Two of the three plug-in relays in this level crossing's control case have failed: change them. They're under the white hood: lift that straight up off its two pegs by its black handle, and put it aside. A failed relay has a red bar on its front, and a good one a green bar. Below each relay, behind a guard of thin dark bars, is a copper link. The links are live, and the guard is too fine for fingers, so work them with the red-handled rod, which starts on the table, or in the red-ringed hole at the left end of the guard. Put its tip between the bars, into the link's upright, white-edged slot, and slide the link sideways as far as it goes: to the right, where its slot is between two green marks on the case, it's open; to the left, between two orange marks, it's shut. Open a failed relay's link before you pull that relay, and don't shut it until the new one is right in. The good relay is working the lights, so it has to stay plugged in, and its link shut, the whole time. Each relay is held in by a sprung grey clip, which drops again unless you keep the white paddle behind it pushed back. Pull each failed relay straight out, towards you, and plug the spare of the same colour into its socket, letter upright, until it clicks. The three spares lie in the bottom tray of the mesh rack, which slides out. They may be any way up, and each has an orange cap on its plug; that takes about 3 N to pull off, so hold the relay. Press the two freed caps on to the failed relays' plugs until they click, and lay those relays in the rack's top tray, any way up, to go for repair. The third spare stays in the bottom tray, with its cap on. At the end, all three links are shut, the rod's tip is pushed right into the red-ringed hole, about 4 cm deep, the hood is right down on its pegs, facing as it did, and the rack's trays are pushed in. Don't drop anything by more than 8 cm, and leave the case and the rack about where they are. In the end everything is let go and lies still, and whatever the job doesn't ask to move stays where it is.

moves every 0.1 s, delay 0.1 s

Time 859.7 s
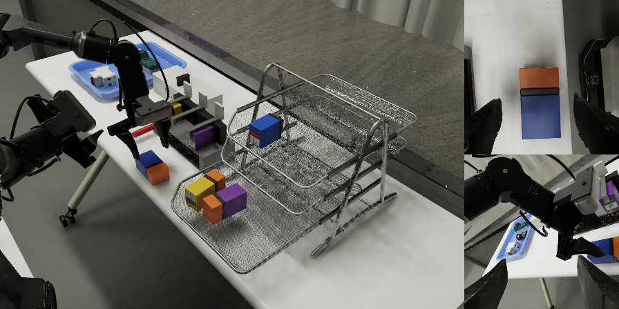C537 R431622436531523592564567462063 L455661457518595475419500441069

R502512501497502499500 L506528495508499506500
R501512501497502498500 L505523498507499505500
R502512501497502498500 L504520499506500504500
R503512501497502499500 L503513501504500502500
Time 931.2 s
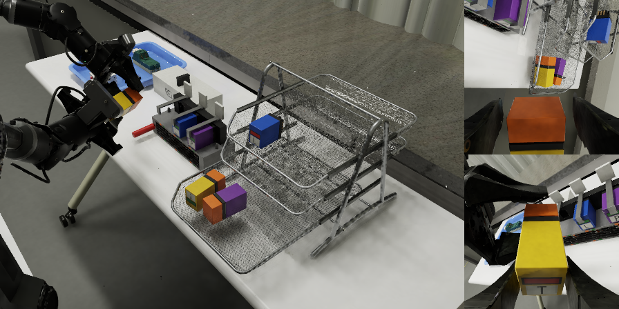C537 R439626449530526592567562460036 L449625459568562461553421467068

hold
hold
L500502501
R500498500 L500502501
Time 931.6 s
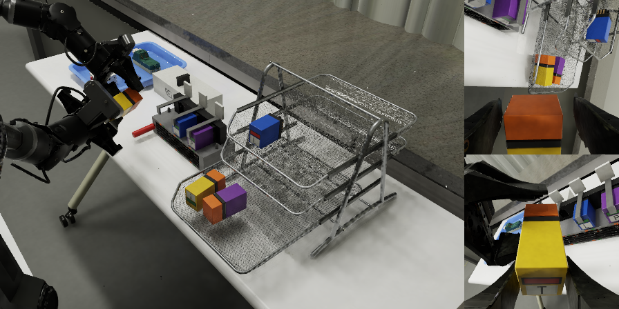C537 R439626449530527592567562460036 L449625459568562461553421468069

R500497500 L500501501
R500497500 L494496505
R500498500 L487491509
R500497500 L482488511
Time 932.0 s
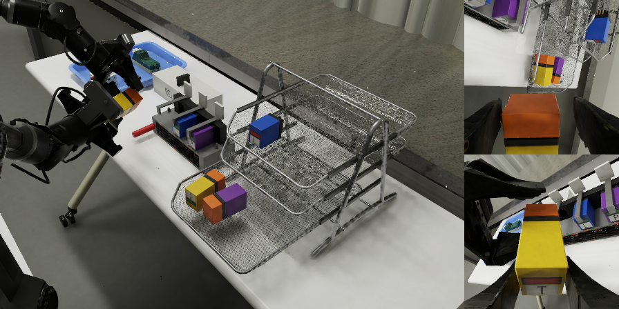C537 R439626449530527592567562460036 L449623459569561461553421469069

R500497500 L481490512
R500498500 L484494510
R500497500 L486497509
R500497500 L489500508
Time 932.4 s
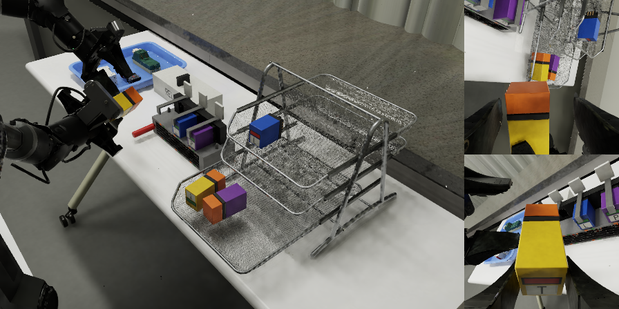C537 R439626449530527592567562460036 L444618461569561461552420468069

R500497500 L491502507
R500498500 L492502507
R500498500 L492503507
R500498500 L492502507
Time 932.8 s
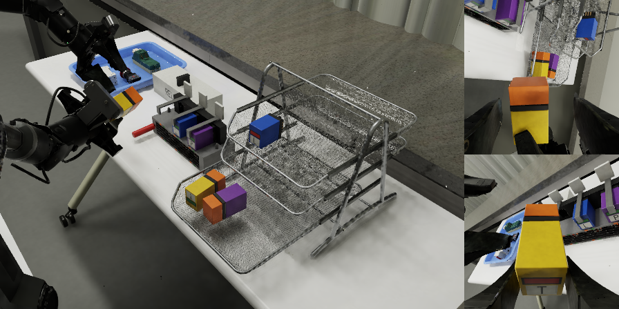C537 R439626449530527592567562460036 L441615463569561461552421468069

R500498500 L493503506
R500498500 L495505505
R500498500 L498507504
R500498500 L499508504
